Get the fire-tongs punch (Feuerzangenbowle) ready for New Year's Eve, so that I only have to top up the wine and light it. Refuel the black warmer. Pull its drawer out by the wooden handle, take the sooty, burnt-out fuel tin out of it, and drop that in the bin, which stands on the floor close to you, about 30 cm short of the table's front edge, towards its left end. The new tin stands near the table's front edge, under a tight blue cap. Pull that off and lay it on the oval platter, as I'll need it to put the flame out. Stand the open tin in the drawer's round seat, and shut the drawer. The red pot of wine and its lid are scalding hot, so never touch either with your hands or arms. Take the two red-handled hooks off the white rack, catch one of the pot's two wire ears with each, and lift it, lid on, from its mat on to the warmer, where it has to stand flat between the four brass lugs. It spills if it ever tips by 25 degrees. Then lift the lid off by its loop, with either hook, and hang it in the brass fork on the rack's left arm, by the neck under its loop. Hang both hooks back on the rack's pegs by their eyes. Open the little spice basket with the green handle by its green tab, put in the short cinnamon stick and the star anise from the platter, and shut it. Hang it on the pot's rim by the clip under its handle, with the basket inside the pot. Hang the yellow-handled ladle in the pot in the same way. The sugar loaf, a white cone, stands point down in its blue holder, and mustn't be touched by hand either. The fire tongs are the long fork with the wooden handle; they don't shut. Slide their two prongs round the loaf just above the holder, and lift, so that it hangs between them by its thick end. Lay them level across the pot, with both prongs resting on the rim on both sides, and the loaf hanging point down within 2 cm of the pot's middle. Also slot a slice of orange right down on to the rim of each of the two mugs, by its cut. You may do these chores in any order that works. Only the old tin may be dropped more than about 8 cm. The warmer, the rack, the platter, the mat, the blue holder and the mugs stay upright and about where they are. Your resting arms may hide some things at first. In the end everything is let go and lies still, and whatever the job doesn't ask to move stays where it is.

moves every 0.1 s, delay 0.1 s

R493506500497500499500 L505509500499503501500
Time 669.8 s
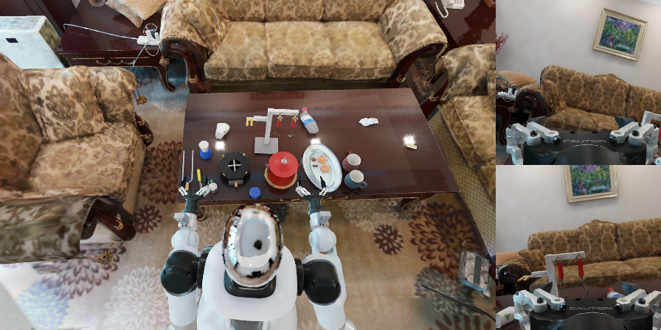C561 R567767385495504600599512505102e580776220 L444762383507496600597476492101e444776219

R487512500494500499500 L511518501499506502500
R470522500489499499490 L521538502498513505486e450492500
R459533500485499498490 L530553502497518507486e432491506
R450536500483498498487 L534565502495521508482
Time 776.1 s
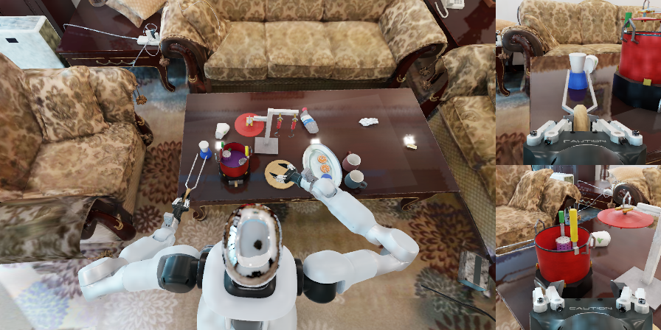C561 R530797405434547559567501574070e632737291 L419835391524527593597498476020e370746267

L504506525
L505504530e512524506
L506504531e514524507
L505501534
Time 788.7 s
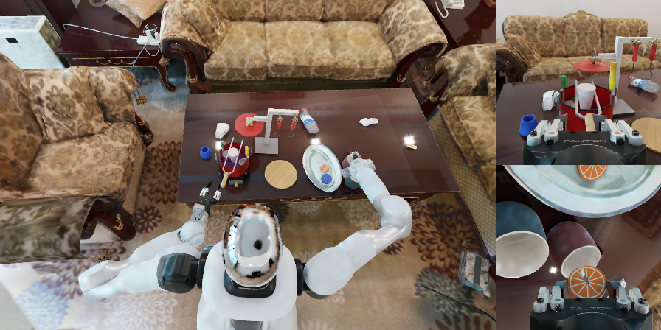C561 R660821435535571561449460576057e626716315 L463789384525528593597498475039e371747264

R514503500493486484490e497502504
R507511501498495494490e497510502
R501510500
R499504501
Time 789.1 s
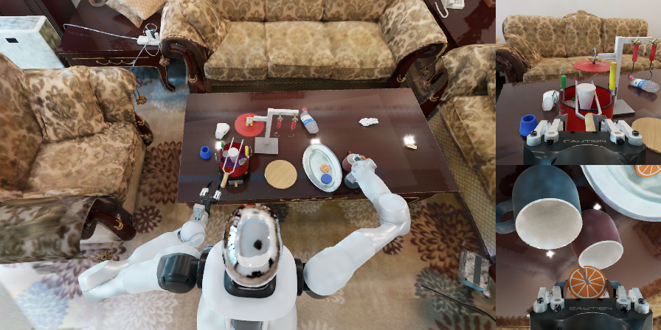C561 R666822434539570560430479569057e625716316 L463789384525528593597498475039e371747264

R498498503
R498498503
R498498503
R498498503
R498499502
R499499501
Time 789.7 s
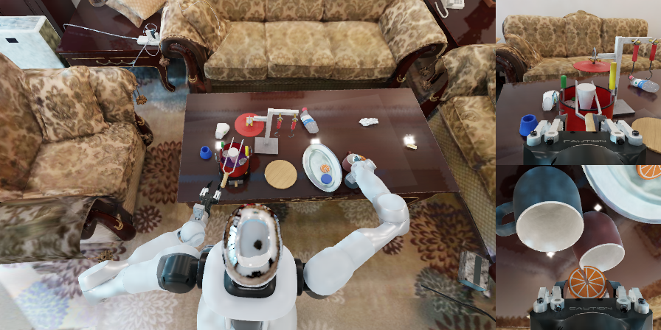C561 R666823434539570560430479569057e625717317 L463789384525528593597498475039e371747264

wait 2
R500502501
R500505500
R500506499
R501507498
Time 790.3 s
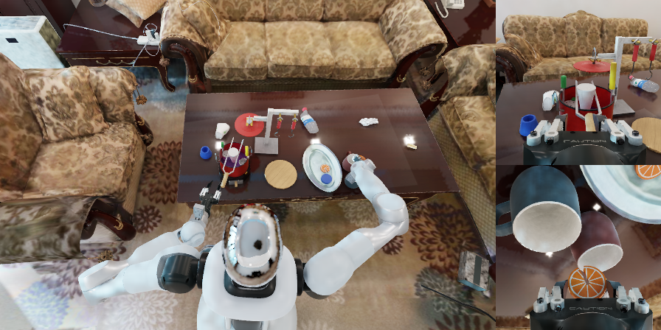C561 R666823435538569561430479568057e625717317 L463789384525528593597498475039e371747264

R501508499
R502507498
R502507498
R502508498
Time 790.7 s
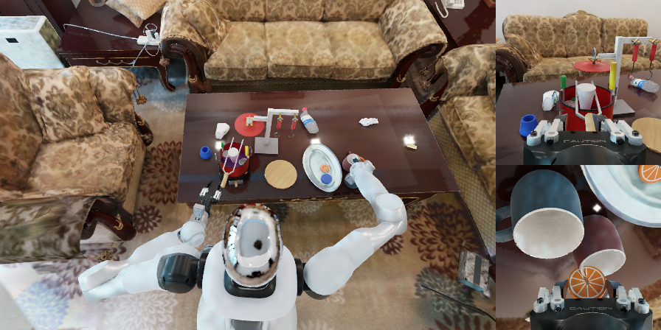C561 R666825434538569561430479568057e624719318 L463789384525528593597498475039e371747264

R501508498
R501508498
R502507499
R502507499
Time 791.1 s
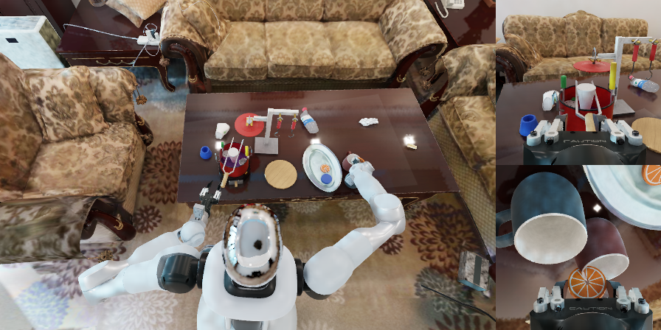C561 R666828434538569561430479568057e623720318 L463789384525528593597498475039e371747264

R501507498
R501508498
R501507498
R502507499
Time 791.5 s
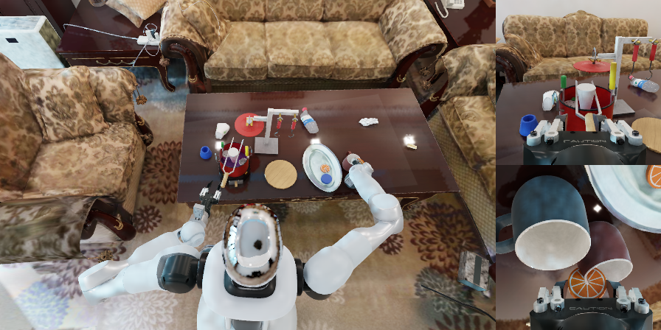C561 R666830434539569561430479568057e623722319 L463789384525528593597498475039e371747264

R502508499
R501507498
R500504498
hold
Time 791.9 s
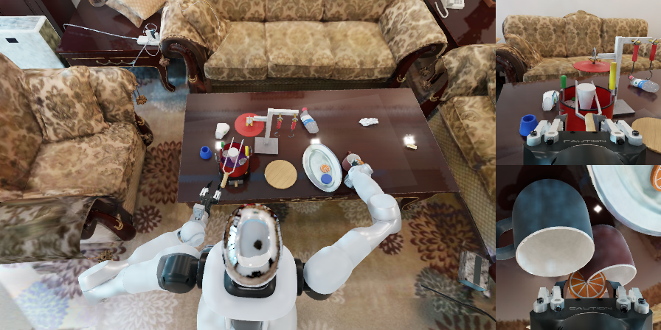C561 R667832434539569561430479568057e622723319 L463789384525528593597498475039e371747264

hold
hold
R501501499499500500514
R501501499499500500513
R501500500500500500511
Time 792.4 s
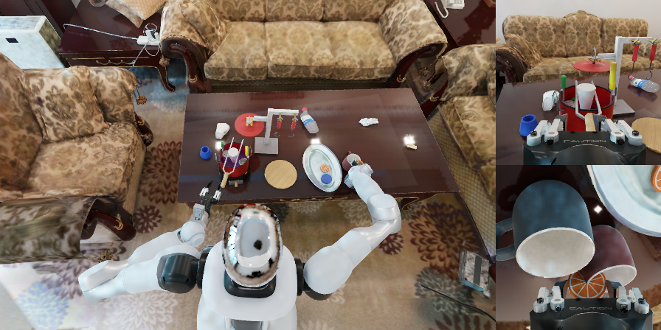C561 R667833434538570561430479568062e622723320 L463789384525528593597498475039e371747264

hold
hold
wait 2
R497493494
R494486489
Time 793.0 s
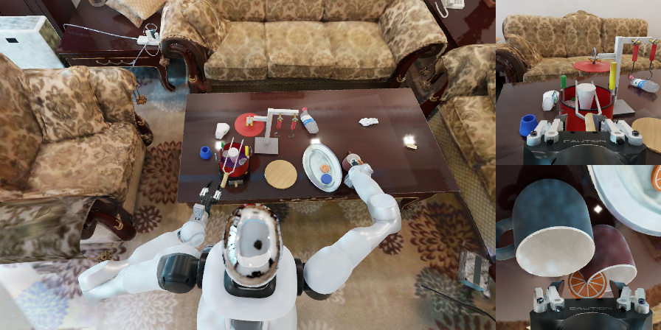C561 R667833434538570561430479568069e622723320 L463789384525528593597498475039e371747264

R484478488498500500500
R472475488496500499500
R451487501492499498500
R438502510488499497500
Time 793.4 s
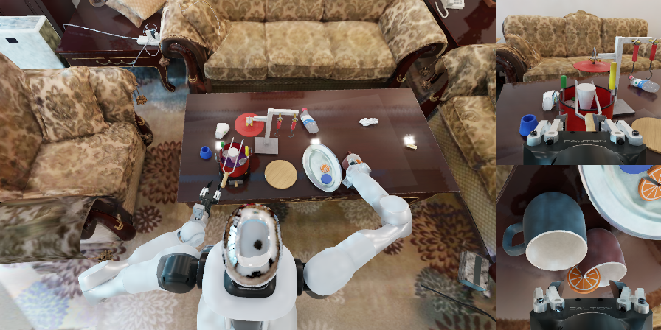C561 R662826428540571558430483570069e626716315 L463789384525528593597498475039e371747264

R429516514487498498500
R432522510488498498500
R441527503492499498500e473521525
R443531498496499499500e476525518
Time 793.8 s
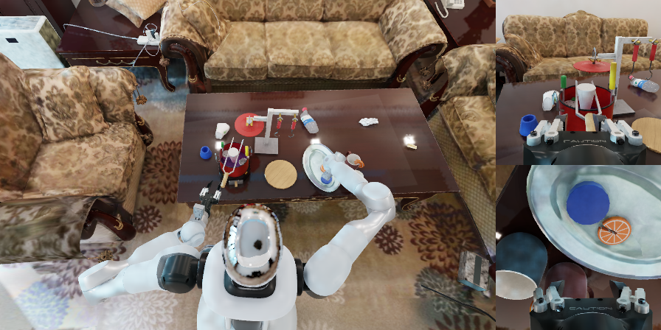C561 R634831432543579543430499571069e615718329 L463789384525528593597498475039e371747264

R458527495
R471518496
R488506499
R495502500
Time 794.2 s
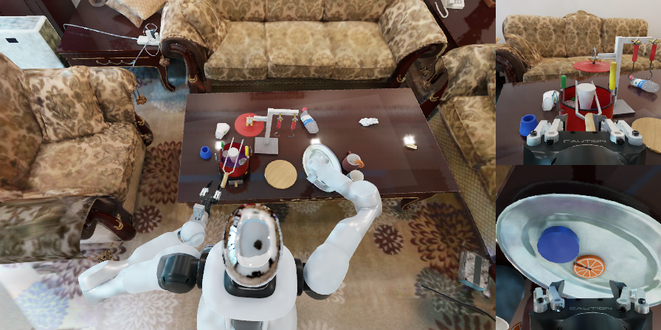C561 R619840431543580542429501571069e609724334 L463789384525528593597498475039e371747264

hold
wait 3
R504511506
R509522511
R510524508
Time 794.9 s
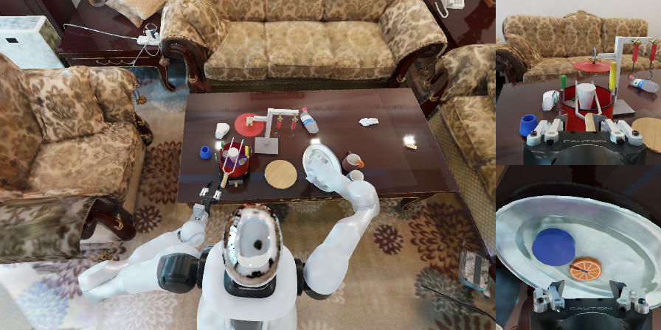C561 R619843433542580542429500570069e607726335 L463789384525528593597498475039e371747264

R508519505
R504513504
R503511503
R502506502499500499460
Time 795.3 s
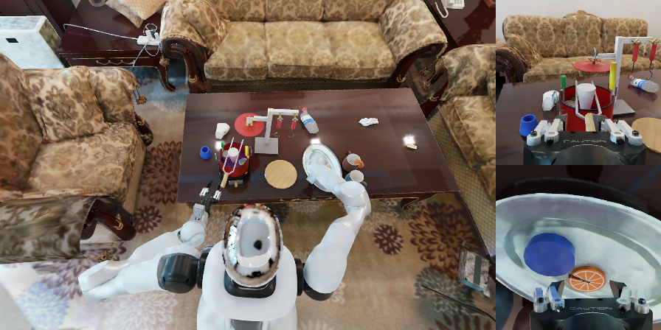C561 R622850435543580542429501571069e602732336 L463789384525528593597498475039e371747264

R501502500499500499460
R500501499500500500460
R500501499500500500460
R500501499500500500460
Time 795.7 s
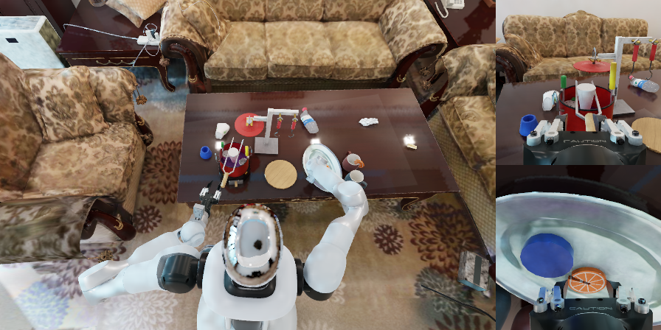C561 R622851435543580541429501571057e601733337 L463789384525528593597498475039e371747264

R501501498500500500460
hold
hold
hold
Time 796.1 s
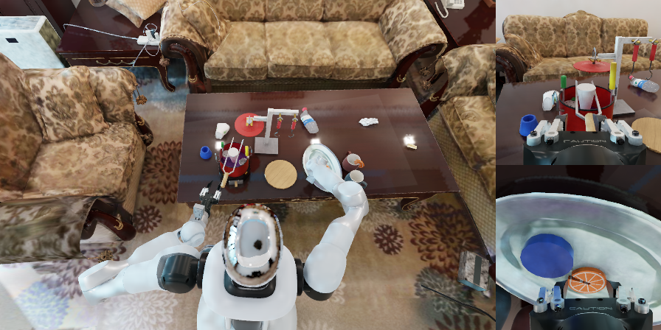C561 R622851435543580542429501571057e601732337 L463789384525528593597498475039e371747264

hold
R500498500500494500490
R500496500500489500490
R500496500500479500490
R499497502500470500490
R504497499500469500490
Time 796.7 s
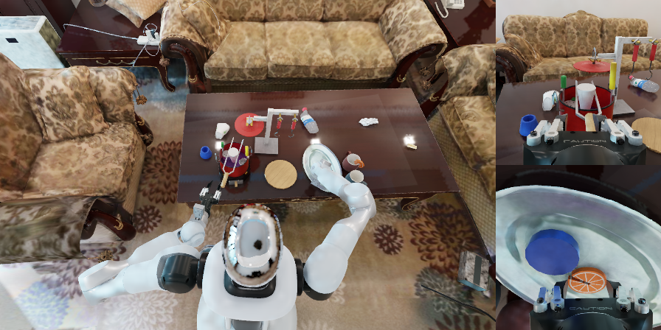C561 R621851436531580551414501551057e607729334 L463789384525528593597498475039e371747264

R504497499500469500490
R503497500500469500490
R505497501500469499490
R506497502501469499490
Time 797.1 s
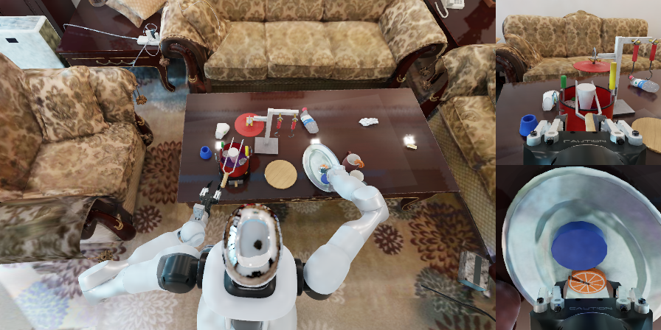C561 R620851437504581559400500506057e613725329 L463789384525528593597498475039e371747264

R506497502501469499490
R507500503501477498490
R507501504501485498490
R502501503500492499514
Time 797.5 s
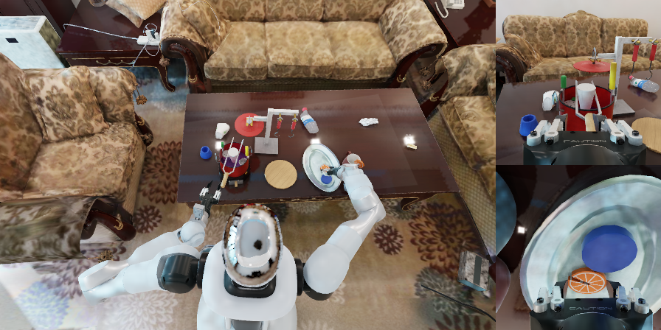C561 R620851438481580557405501468057e611728330 L463789384525528593597498475039e371747264

R502500503500498499514
R500500502500500500512
R499499502
R498499502
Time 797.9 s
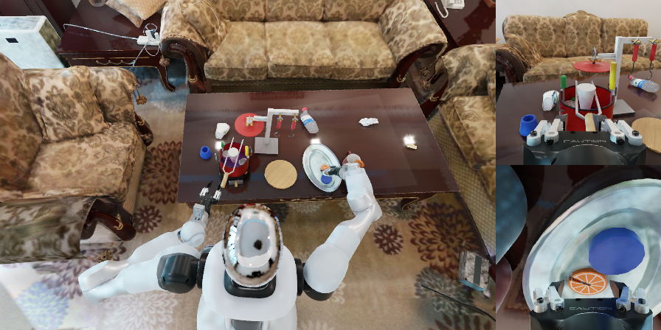C561 R621851439480581556407501464069e609731331 L463789384525528593597498475039e371747264

R498498502
R498498502
R498499502
R499499502
hold
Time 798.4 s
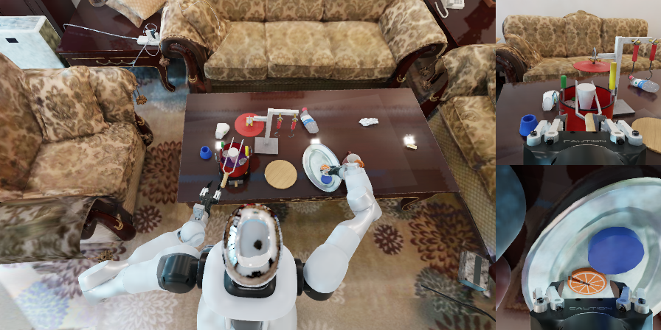C561 R621851439480581556407501464070e609731331 L463789384525528593597498475039e371747264

hold
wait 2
R501486495500504499500
R502472491500509499500
R497474492501523500500
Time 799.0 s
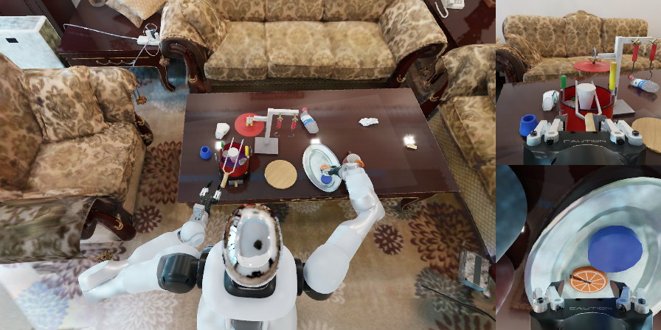C561 R622848438484581557405503469070e611727330 L463789384525528593597498475039e371747264

R491488494501536500500
R477497491502538501500
R478495494505538500500
R483497493507536500500
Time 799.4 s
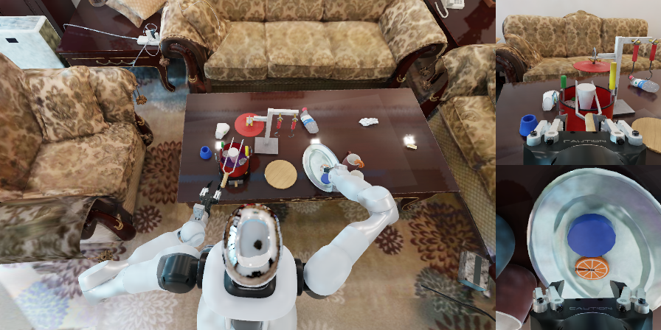C561 R624842435517578560402506521070e617719326 L463789384525528593597498475039e371747264

R481500493508534500500e484525510
R487501495506524500500e486522509
R487503497504515501500
R498501498502507500500
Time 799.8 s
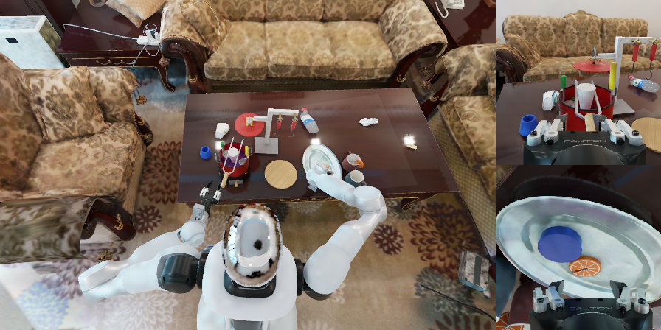C561 R619841431543572555420502560070e612726330 L463789384525528593597498475039e371747264

R497501500
hold
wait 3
R508514506
R514528513
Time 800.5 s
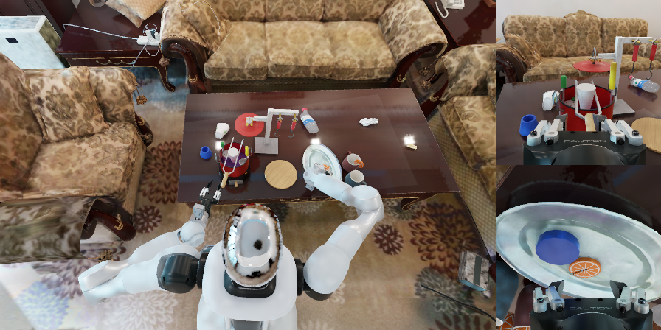C561 R619842432545571554422501563070e610728331 L463789384525528593597498475039e371747264

R513528510
R508519506
R502509504500501500460
R500503502500501500460
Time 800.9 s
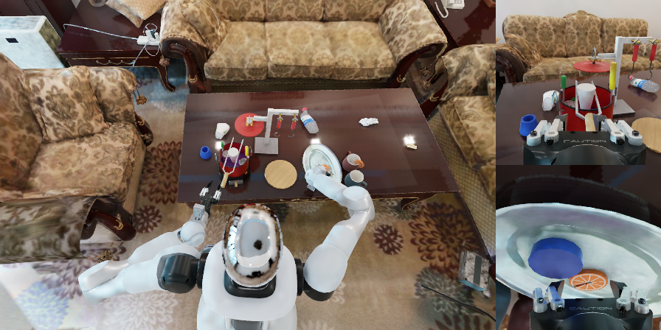C561 R623850435545571554422501563065e606734333 L463789384525528593597498475039e371747264

R499501501499500500460
R499501500499500500460
R499501499500500500460
R499501499500500500460
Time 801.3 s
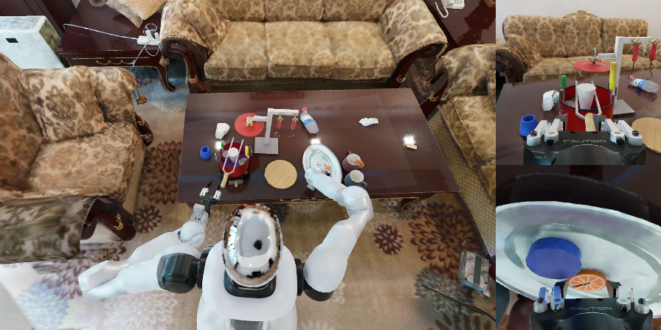C561 R623851435545571554423501563057e605735333 L463789384525528593597498475039e371747264

hold
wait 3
R500491499
R500481499
R507468497506504506490
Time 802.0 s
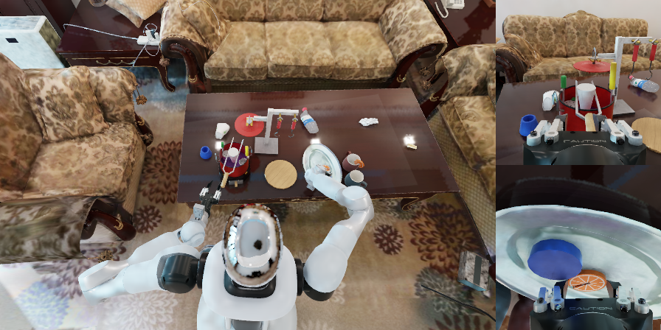C561 R622850434545572553423502563057e607733332 L463789384525528593597498475039e371747264

R513461494512508513490
R521464485518514520490
R523467482522516525490
R526471477521516527490
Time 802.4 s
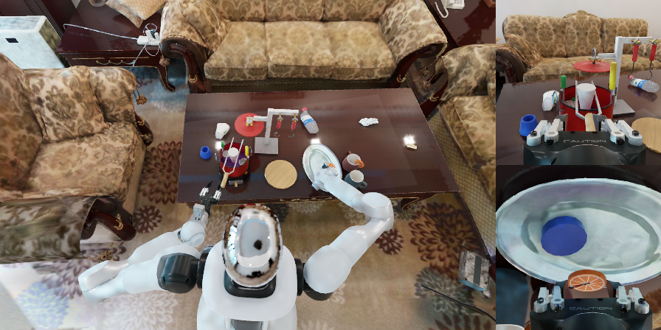C561 R627838430538569561435473571057e620727320 L463789384525528593597498475039e371747264

R528472475520517528490
R527470477520516529490
R528470476518515529490
R529474477517515529490
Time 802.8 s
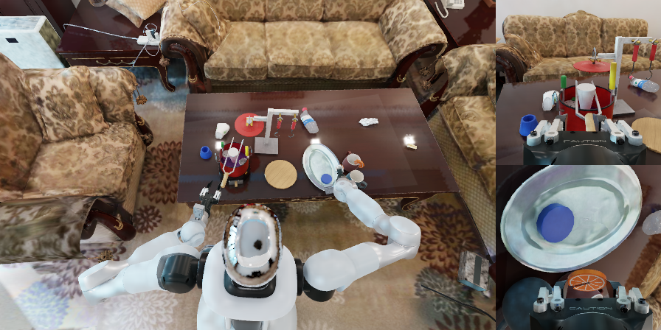C561 R635829420525563573472432568057e633725297 L463789384525528593597498475039e371747264

R528476480517514530490e512495455
R526484482515513531490e508496463
R528487483514513531490
R526492485512511529490
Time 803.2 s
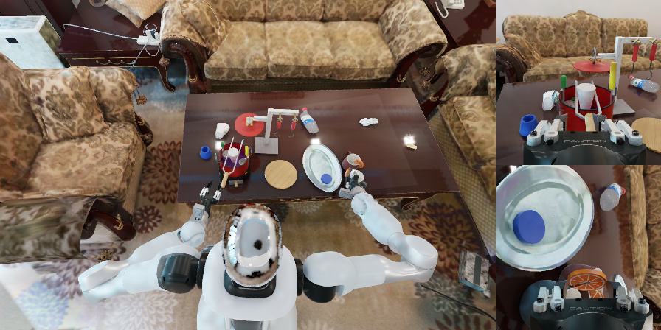C561 R641822413512553584521416550057e638723281 L463789384525528593597498475039e371747264

R526496486511510528490
R519505492507507516490
R512512496502503503490
R502508500
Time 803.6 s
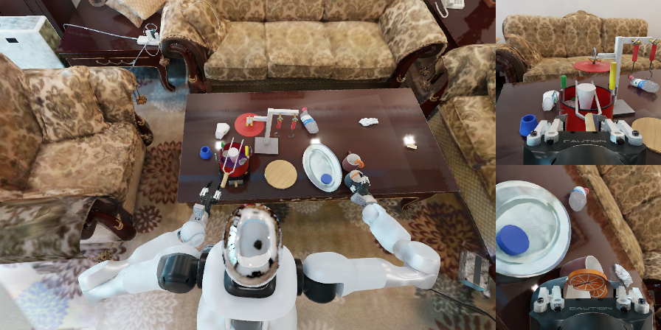C561 R647822409506545589551422536057e638722277 L463789384525528593597498475039e371747264

R502502500
R504498501
R504498501
R503498501
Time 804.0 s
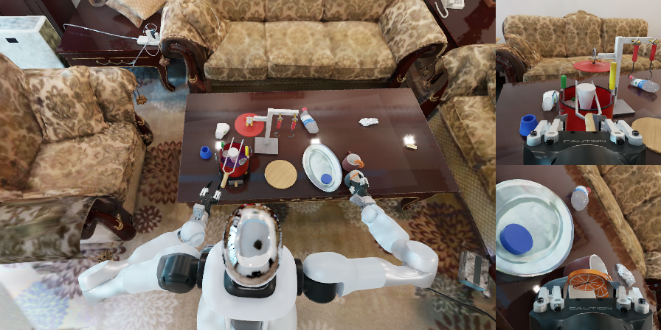C561 R646824408506545589552422536057e638724277 L463789384525528593597498475039e371747264

R502498501
R501498501
R501498501
R501498501
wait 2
R501502500
R501505500501501499490
R501506500
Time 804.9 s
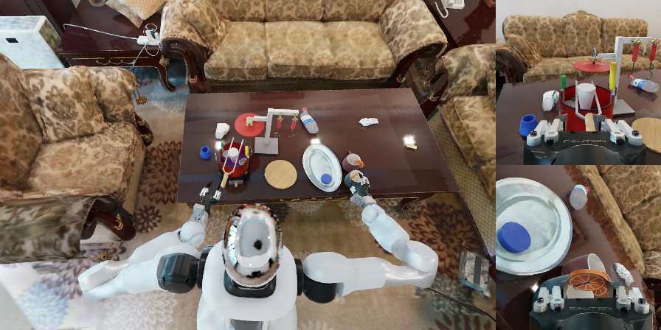C561 R648824409507544589551421535057e638724278 L463789384525528593597498475039e371747264

R497510498
R499510498
R498510498
R498510498
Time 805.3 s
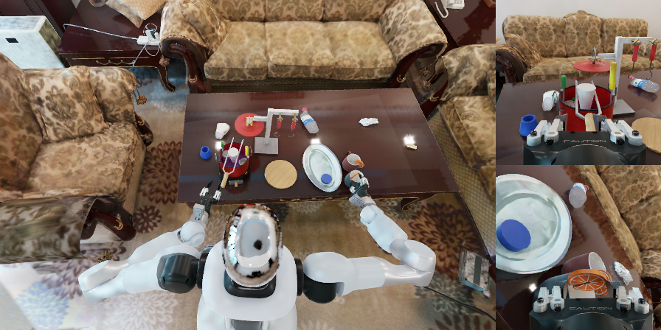C561 R648826409508543590551421534057e638725279 L463789384525528593597498475039e371747264

R498510498
R499510498
R499510497
R499510497
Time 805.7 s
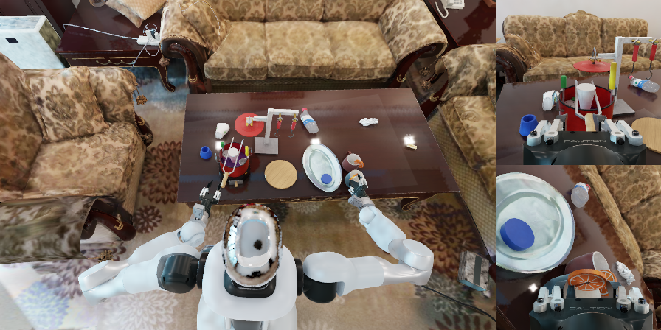C561 R647828409507543590551421534057e637727279 L463789384525528593597498475039e371747264

R499510497
R499510498
R499510498
R499509498
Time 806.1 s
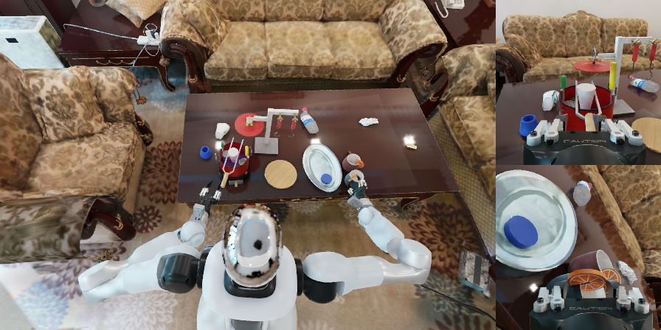C561 R647830409507543590551421534057e637728280 L463789384525528593597498475039e371747264

R499510497
R498510498
R498509498
R499506498
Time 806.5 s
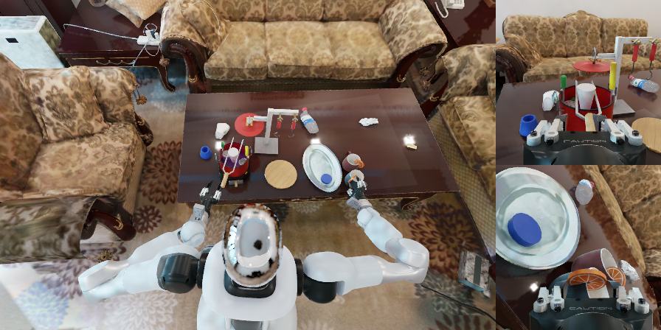C561 R647833409508543590551421534057e636730281 L463789384525528593597498475039e371747264

R499505498
R499504498
R499504497
R499504497
R499504498
R499503498
R499503498
R499503498500500500514
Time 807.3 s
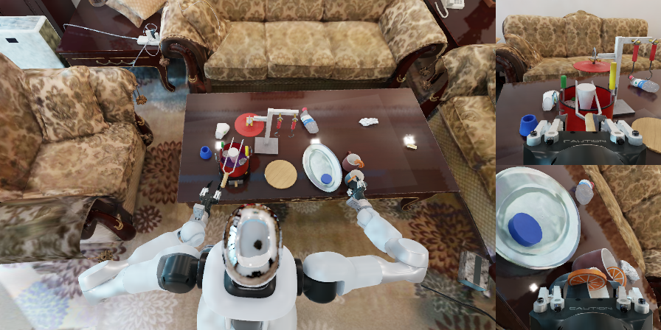C561 R647833409508543590551421534057e636730281 L463789384525528593597498475039e371747264

R499503498500500500513
R499503499499499500511
hold
R501498501
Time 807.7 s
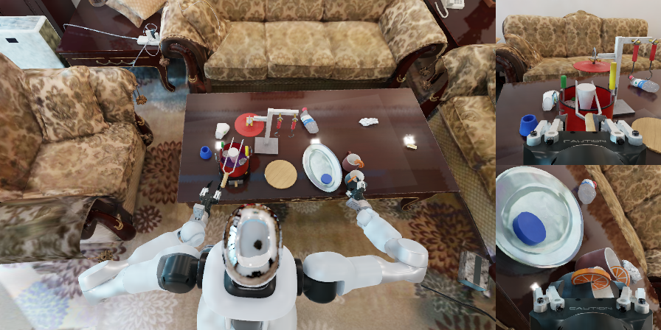C561 R646835408507544589551421535069e636730281 L463789384525528593597498475039e371747264

R500497501
R500498501
R500491492
R499485483
R499471470
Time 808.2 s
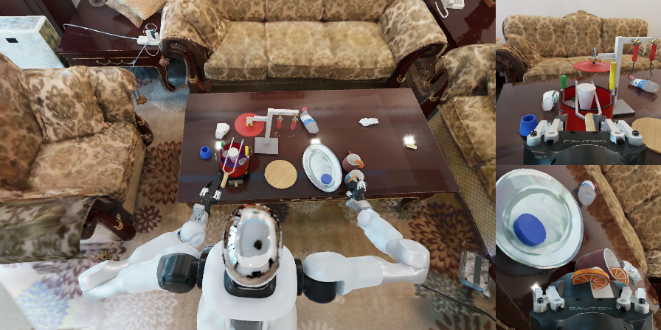C561 R646833406507544590551421535069e637727279 L463789384525528593597498475039e371747264

R497460461
R498459467
R496465476
R496480489
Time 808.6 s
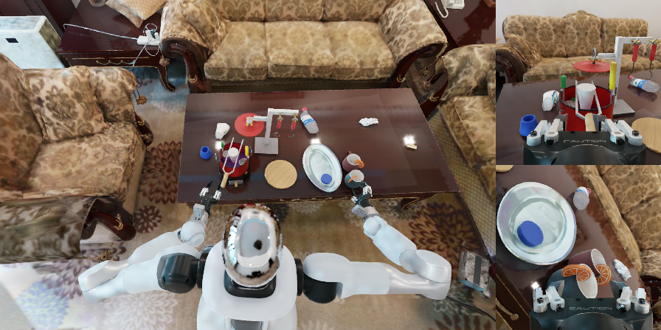C561 R646819393507544589550421535069e640714268 L463789384525528593597498475039e371747264

R499491498
R499496502
R500496502
R501497502
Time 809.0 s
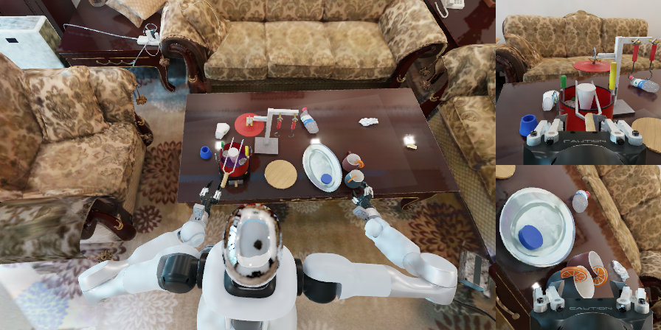C561 R645816391507544589550421535069e640711265 L463789384525528593597498475039e371747264

R501498501
hold
hold
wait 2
R500501506501498495486
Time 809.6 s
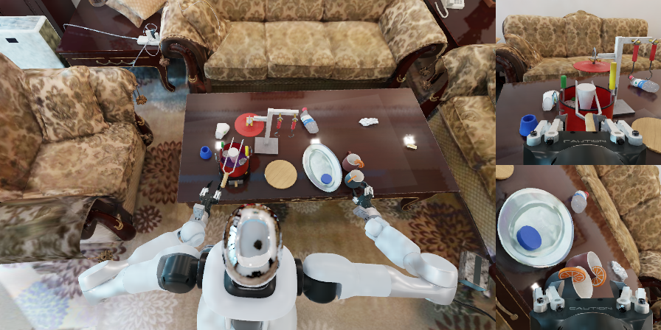C561 R645816391507544590550421535069e640711266 L463789384525528593597498475039e371747264

R501502511502495490486
R501503522503491482460
R503504529504488475467
R502506531504488477460
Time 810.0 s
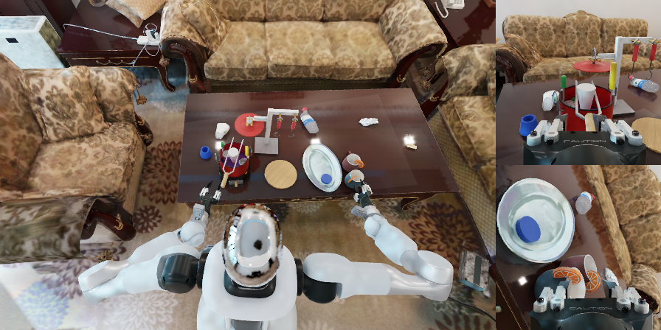C561 R646816397506540591529412537040e640715269 L463789384525528593597498475039e371747264

R503508528503490480469
R503512524502495488480
R502516520501498495500
R500515514
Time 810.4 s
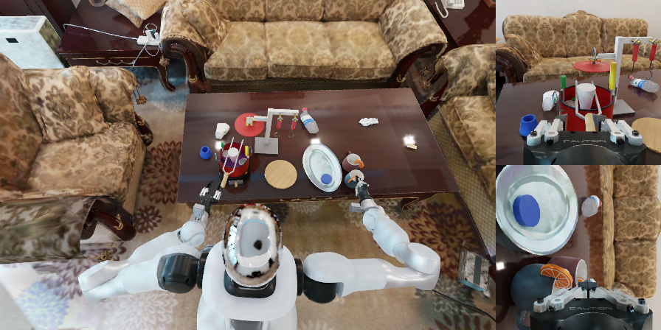C561 R648819408504536593504407536000e638723276 L463789384525528593597498475039e371747264

R500512511
R499507505
R498504502
R499502500
